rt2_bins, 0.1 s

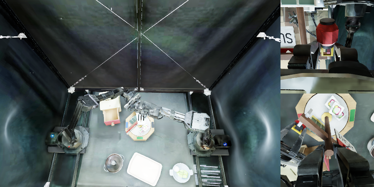R 116 -13 237, 0 1 -100, -100 2 0, 15. L 198 -15 155, -71 -70 -5, 70 -71 -1, 23. Camera -206 -10 1247, 44 0 -90, 2 -100 1

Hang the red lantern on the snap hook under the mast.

0 128 128 128 128 128 128 255 129 129 128 128 129 129 209
